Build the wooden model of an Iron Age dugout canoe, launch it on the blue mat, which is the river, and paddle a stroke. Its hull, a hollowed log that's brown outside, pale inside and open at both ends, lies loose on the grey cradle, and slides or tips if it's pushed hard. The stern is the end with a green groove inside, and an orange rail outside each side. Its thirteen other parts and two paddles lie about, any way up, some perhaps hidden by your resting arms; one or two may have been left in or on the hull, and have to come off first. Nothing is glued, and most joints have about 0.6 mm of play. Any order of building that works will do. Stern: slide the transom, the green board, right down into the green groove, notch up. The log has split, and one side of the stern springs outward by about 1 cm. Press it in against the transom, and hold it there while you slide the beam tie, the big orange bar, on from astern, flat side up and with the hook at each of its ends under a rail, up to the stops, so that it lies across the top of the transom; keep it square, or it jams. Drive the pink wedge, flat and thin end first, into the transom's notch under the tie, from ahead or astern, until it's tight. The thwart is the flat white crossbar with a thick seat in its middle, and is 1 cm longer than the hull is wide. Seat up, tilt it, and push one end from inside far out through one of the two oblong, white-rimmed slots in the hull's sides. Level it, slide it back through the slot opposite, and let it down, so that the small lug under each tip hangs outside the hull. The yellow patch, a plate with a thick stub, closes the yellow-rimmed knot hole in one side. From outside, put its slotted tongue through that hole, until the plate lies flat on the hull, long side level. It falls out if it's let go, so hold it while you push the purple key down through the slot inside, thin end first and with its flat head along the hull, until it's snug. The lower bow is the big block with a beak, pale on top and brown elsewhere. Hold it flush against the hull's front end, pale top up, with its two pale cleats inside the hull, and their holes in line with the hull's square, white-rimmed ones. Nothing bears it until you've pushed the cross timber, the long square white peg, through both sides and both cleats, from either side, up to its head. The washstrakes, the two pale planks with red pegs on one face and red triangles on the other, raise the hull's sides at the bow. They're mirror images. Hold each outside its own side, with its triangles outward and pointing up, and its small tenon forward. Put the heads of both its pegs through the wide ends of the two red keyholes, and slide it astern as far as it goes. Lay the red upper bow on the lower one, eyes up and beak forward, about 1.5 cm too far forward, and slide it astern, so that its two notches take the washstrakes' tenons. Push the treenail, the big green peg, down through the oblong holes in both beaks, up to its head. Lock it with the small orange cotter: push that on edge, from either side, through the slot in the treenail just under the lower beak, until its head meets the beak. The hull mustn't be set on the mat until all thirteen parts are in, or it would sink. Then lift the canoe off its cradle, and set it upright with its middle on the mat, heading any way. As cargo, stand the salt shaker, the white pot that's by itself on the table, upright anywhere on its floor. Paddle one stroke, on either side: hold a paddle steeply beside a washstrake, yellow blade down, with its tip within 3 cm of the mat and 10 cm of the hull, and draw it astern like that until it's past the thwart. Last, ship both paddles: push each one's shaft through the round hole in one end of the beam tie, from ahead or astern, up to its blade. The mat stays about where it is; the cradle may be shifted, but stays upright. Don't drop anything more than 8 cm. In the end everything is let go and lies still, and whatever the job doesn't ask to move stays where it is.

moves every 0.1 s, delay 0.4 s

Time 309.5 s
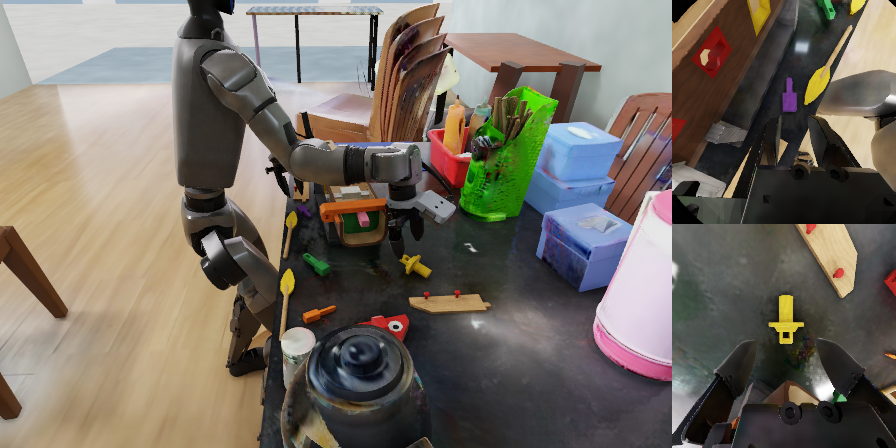C532 R536617413518598487439501421064e490572418 L476620472533571438414497449029e445565535

L503501504503498498500
L503500504503498498500
L503500504502499499500
L503500503
L504500504502498498500
L504500504502498498500
L504500504502498498500
L503500504502498498500
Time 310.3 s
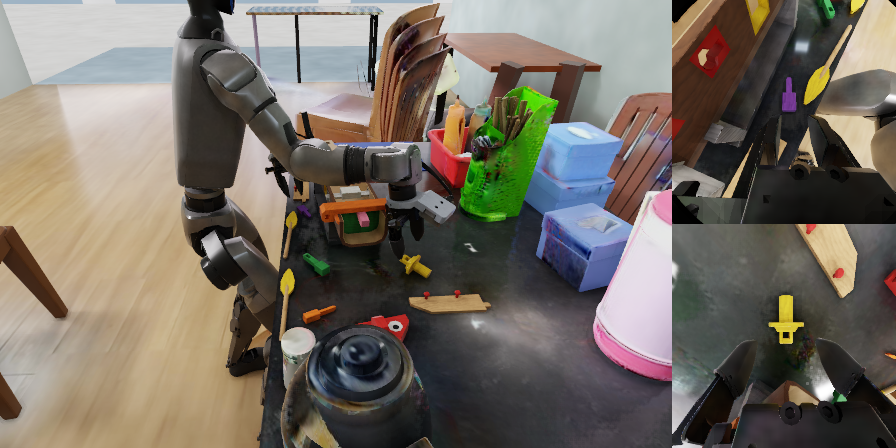C532 R536617413518598487439501421064e490572418 L476620472533571438414497450029e445565535

R502507498 L506506500503497498500
R503513497 L509510496503497498500
R502512496 L509511499503497498500
R503511498 L509511502504496498500
R504510499 L509509501504496498500
R503510498499500501500 L509509499503496497500
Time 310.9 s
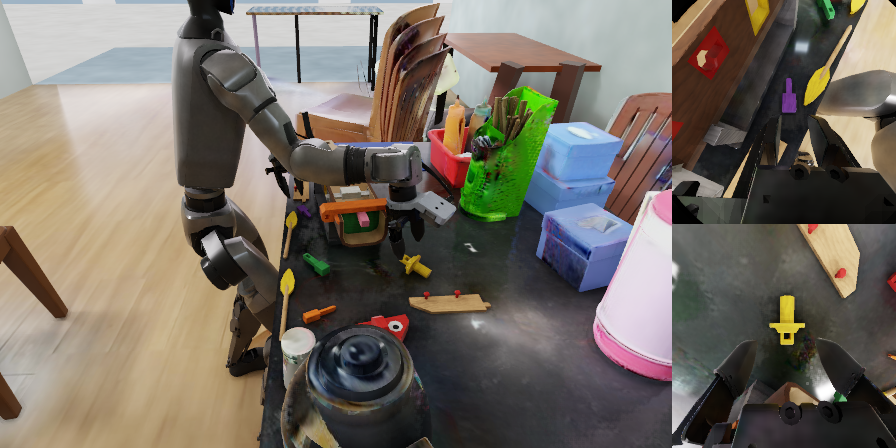C532 R537618412518598488439501421064e490571418 L476621471533571438414497450029e446566534

R502509498 L508509502504496497500
R501506498 L507506503503497497500
R501506499 L507505502503498498500
R502506500 L507505501502498498500
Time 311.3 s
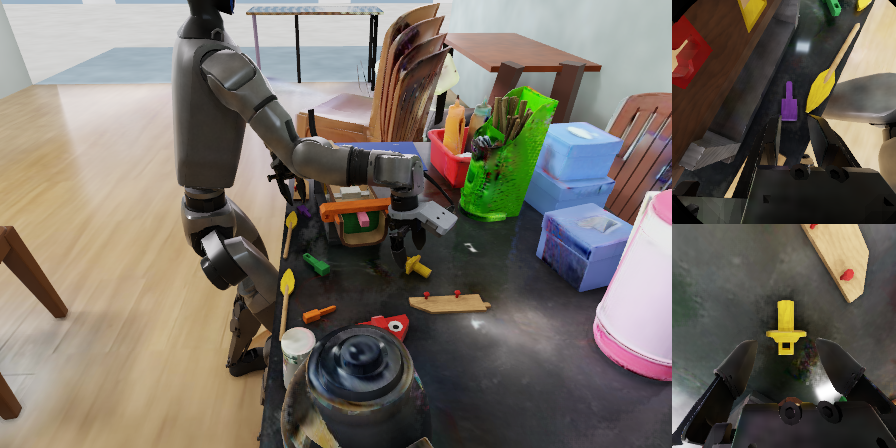C532 R538622411517598488439501421064e491570417 L478624469534572439414497448029e447569531

R502505499 L506505501502498498500
R501504499 L505504502502498498500
R501503499 L505503502502499498500
R502501500 L504502502
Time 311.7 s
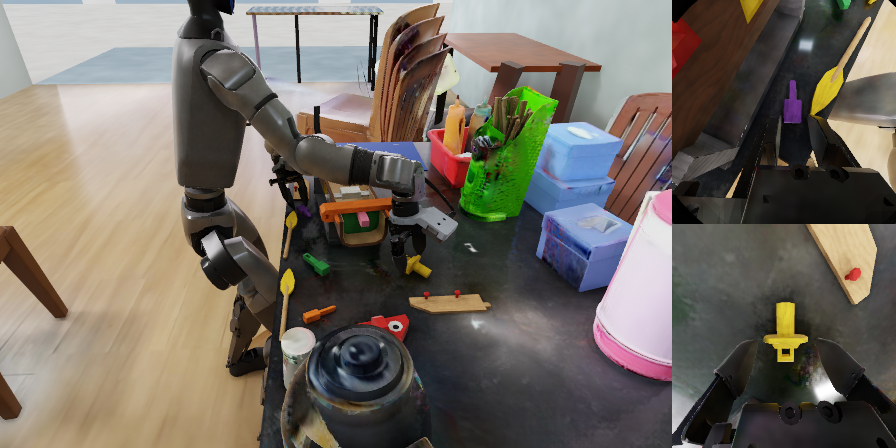C532 R538624411516598487439500420064e492568417 L479626468535572441415498447029e448571530

L503501503
L503501504502498498500
L503501504502498498500
L503501504502498498500
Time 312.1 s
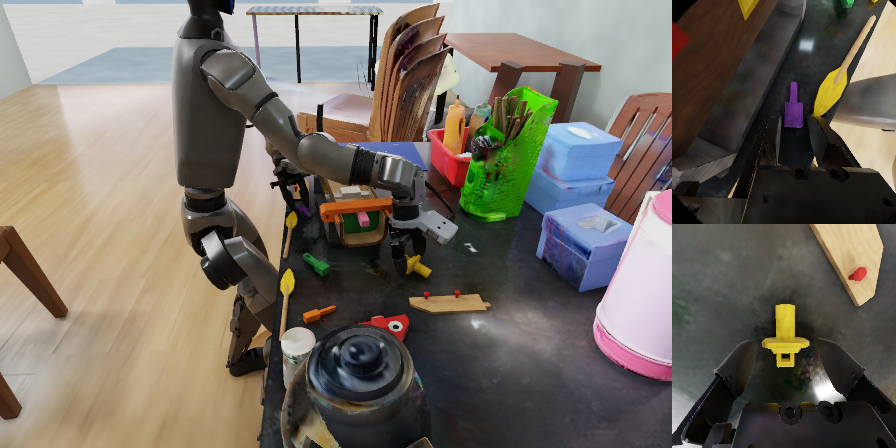C532 R538626411516598487439500421064e493568417 L480627467536572441415498447029e448571529

L503501504502498498500
L503501504502499498500
L502501504
L502501504
L502501504
L502501504
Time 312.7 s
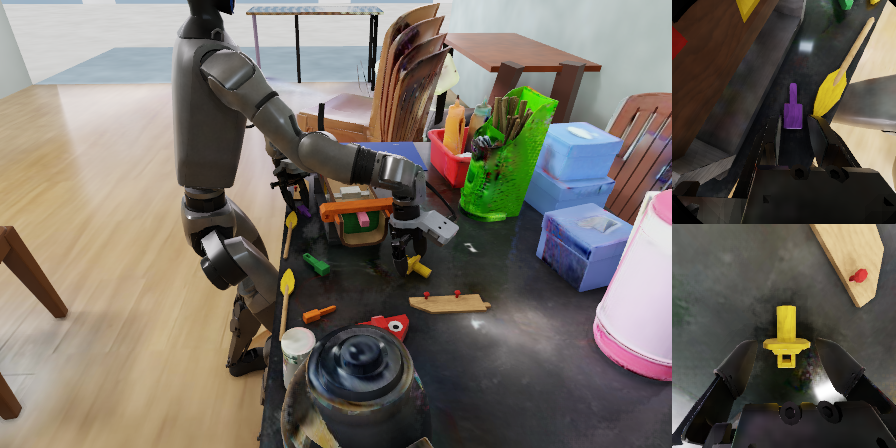C532 R538626411517598487439500421064e493567417 L480627467536572440415498447029e448572528

L502501504
L502501504
L502501503
L501501502
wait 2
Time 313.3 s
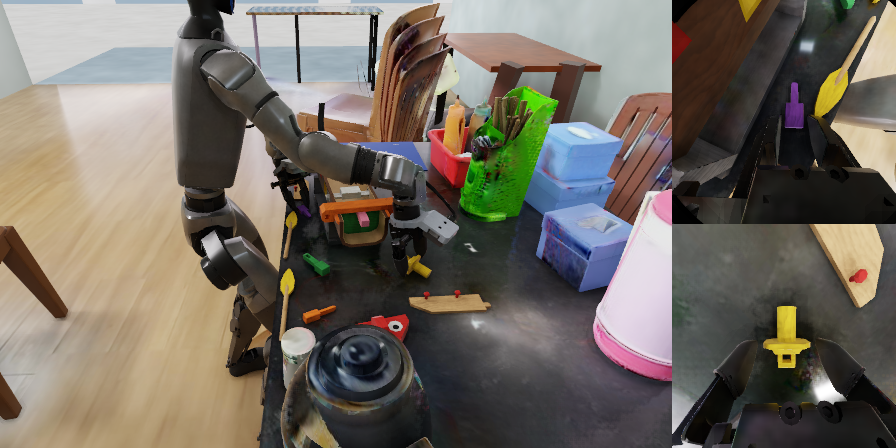C532 R539626411517598487439500420064e493567417 L480627467537572441415499447029e448572528

L499501500501500501500
L498501498500500502500
L498500498
L498500499
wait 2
R500500500500500500460 L499500500500500501472
